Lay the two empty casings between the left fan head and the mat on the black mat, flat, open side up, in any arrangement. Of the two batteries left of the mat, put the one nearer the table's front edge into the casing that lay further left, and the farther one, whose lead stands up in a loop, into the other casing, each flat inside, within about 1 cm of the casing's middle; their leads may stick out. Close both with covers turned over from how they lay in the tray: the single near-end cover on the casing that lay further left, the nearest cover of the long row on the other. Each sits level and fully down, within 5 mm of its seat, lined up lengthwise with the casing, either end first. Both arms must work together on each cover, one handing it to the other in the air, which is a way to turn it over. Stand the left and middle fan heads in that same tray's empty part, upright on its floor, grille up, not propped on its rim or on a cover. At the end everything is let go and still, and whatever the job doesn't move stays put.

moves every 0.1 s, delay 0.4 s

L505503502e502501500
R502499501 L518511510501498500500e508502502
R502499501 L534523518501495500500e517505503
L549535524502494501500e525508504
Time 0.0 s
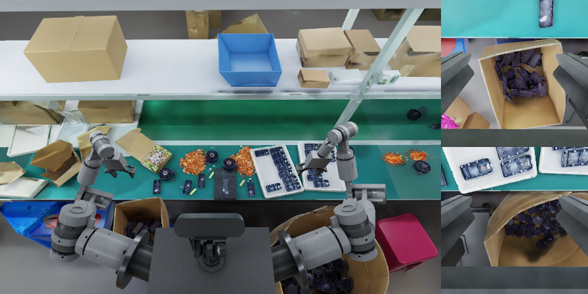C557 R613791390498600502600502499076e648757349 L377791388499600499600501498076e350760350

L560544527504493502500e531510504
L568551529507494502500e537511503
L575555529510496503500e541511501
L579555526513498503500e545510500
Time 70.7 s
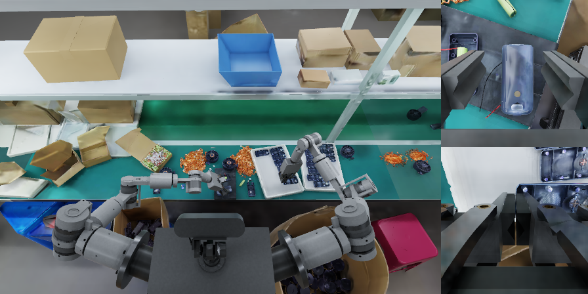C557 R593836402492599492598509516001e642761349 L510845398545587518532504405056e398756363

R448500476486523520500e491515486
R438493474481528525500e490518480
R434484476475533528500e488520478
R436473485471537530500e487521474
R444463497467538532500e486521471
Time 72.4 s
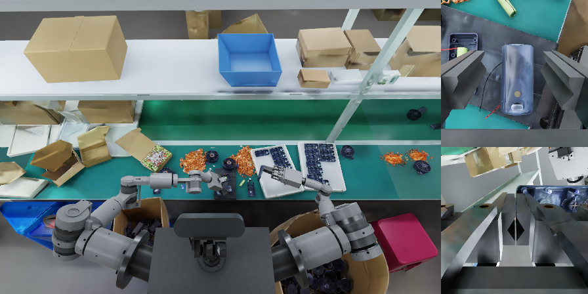C557 R561807410406493534469472409001e627783314 L510845398545587518532504405056e398756363

hold
L503499500499499499500e501500499
L511494498494495495500e503502498
L521488496487490491500e506505495
L531481495482486486500e509507493
L538474494477482482500e509509490
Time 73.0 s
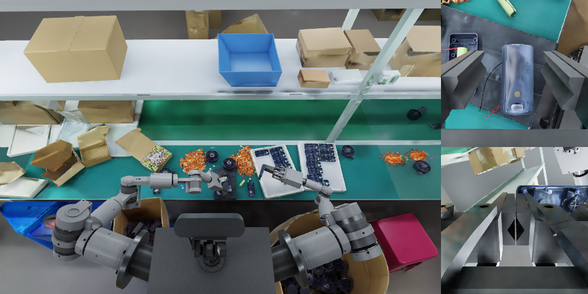C557 R562807411407492536468469410001e627783314 L510844398545587518532503405056e398756362

L542467496472479479500e511510488
L544462498469478477500e513511487
L542458503466477475500e514512485
L537458508465477475500e513512484
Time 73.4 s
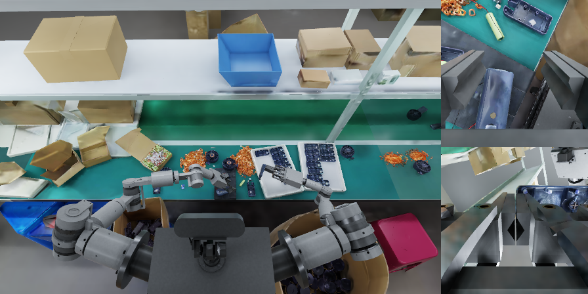C557 R562807411407492536468469410001e627783314 L520838396557582509546477414056e401758360

L531460513466477476500e513511484
L524464517467479477500e513511483
L515472519470481480500e512510485
L510479517475484484500e509508487
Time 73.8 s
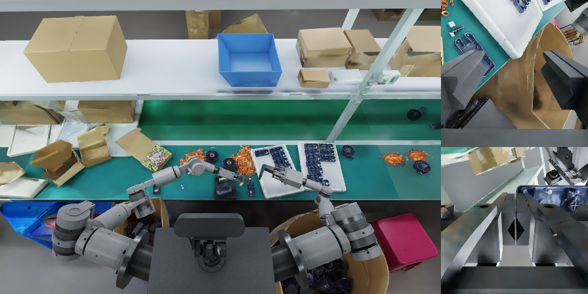C557 R562807411407492536468469410001e627783314 L539821397581558498552426457056e406763354

L505488514482489488500e508505490
L502494508489494493500e505503494
L501497503496498497500e502501498
hold
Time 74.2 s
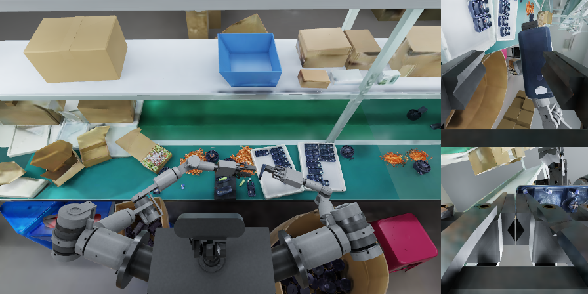C557 R562807411407492536468469410001e627783314 L548807405595530505529405511056e411767348

hold
hold
hold
L506500498
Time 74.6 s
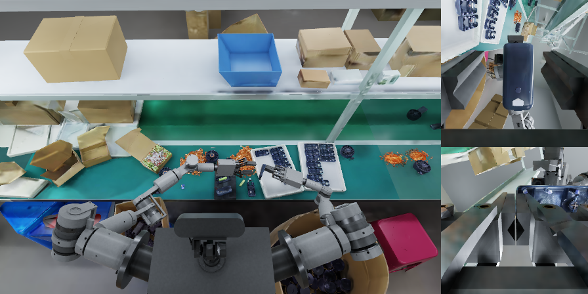C557 R562807411407492536468469410001e627783314 L548804408597522510519405526056e413768346

L512500497
L514499497
L514498497
L514498496
L513499496e506493506
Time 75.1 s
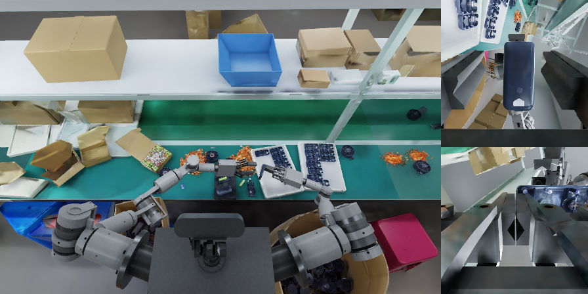C557 R562807411407492536468469410001e627783314 L550805407597522510519405526056e414768345

L513499497e506492507
L508499499
L502499500
hold
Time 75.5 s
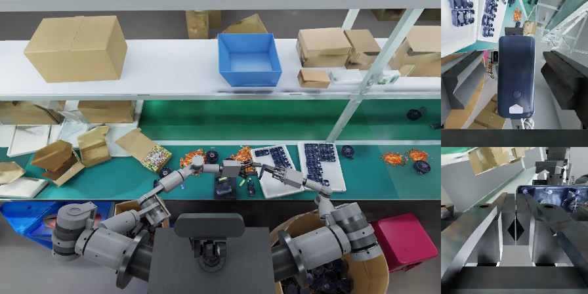C557 R562807411407492536468469410001e627783314 L556804405597522509518405526056e419766346

L500500500500500500495
L500500500500500500495
L500500500500500500495
L500500500500500500489
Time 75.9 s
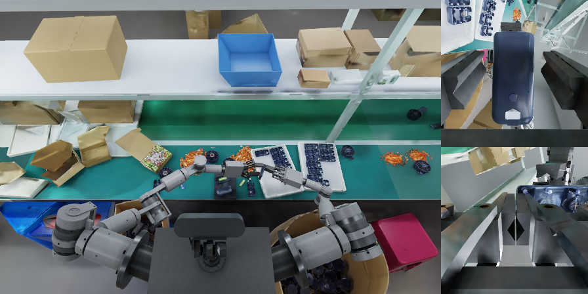C557 R562807411407492536468469410001e627783314 L559804405597522510518405527056e420764347

L500500500500500500495
L500500500500500500489
L500500500500500500489
L500500501500500500495
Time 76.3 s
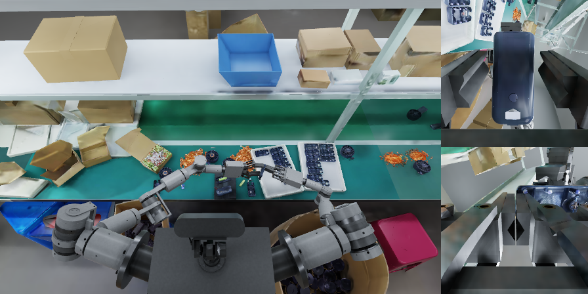C557 R562807411407492536468469410001e627783314 L559804405597522510518405527049e420764347

L500500500500500500490
L500500500500500500495
L500500500500500500495
L500500500500500500495
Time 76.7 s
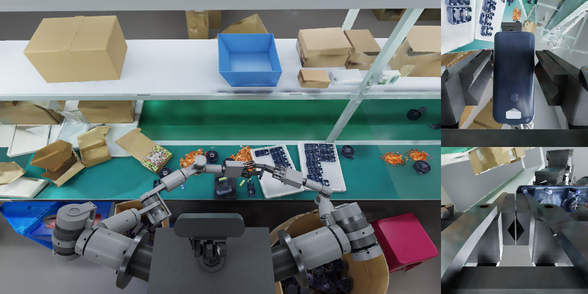C557 R562807411407492536468469410001e627783314 L559804405597522510518405527042e420764347

L500500500500500500505
R500500500500500500511
R500500500500500500511
R500500500500500500509
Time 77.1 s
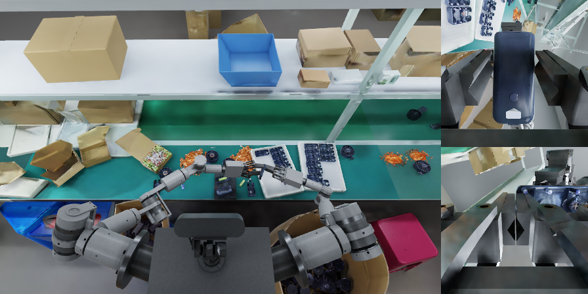C557 R562807411407491536468469410001e627783314 L559804405597522509518405527042e420764347

hold
R504497499 L496496502e489499507
R508494497 L491493504e482499510
R510494496 L489493505
R507496497 L493494503
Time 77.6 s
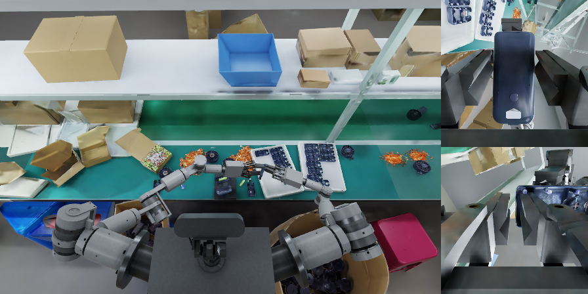C557 R562807411407491536468469410010e627783314 L559804405597522509518405527042e420764348

R515480494500500500540 L493483502
R526462490500500500540 L491470504
R518476493500500499540 L493481504
R505496498500500499533 L498497502e493497506
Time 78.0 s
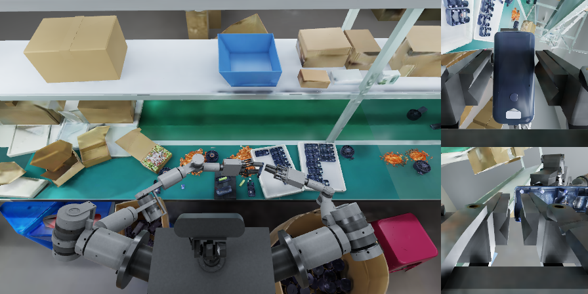C557 R564805410407491536469469410010e629783312 L556801406597521509518405527042e415763351

R500501500500500500521 Le497497504
R500501500500500500511
hold
hold
